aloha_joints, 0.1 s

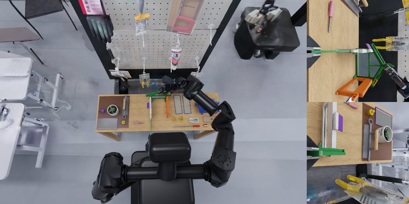R joints -58 -27 68 -72 -24 22 57, 525 -16 220, -1 70 -71, 100 1 -1, 8. L joints 23 25 -57 -94 4 -24 59, 214 61 113, 97 0 -25, 0 -100 1, 4. Camera 63 48 1354, 32 -1 -95, -3 -100 0
[0.403, 0.438, -1.000, -1.635, 0.069, -0.427, 1.025, 0.04, -1.009, -0.473, 1.184, -1.249, -0.417, 0.392, 0.989, 0.08]

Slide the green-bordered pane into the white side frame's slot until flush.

[0.394, 0.437, -0.996, -1.638, 0.076, -0.418, 1.019, 0.00, -1.009, -0.473, 1.184, -1.249, -0.417, 0.392, 0.989, 0.00]
